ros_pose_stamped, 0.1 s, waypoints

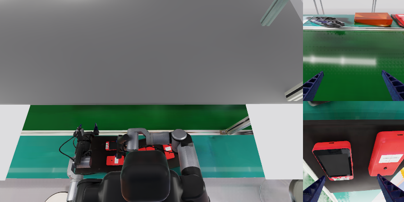R 262 192 92, 0 43 -90, -100 2 1, 87. L 436 399 118, 96 4 -26, 4 -100 0, 103. Camera 58 -42 1281, 43 -2 -90, -4 -100 0
right_pose: {position: {x: 0.2623, y: 0.1916, z: 0.0920}, orientation: {x: -0.682, y: 0.698, z: 0.158, w: 0.151}}
right_gripper: {position: 0.0871}
left_pose: {position: {x: 0.4360, y: 0.3987, z: 0.1178}, orientation: {x: -0.793, y: -0.017, z: -0.608, w: 0.011}}
left_gripper: {position: 0.1034}

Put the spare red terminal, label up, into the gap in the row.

right_pose: {position: {x: 0.1903, y: 0.1821, z: 0.0957}, orientation: {x: -0.685, y: 0.697, z: 0.151, w: 0.151}}
right_gripper: {position: 0.0878}
left_pose: {position: {x: 0.4356, y: 0.3986, z: 0.1183}, orientation: {x: -0.794, y: -0.017, z: -0.608, w: 0.012}}
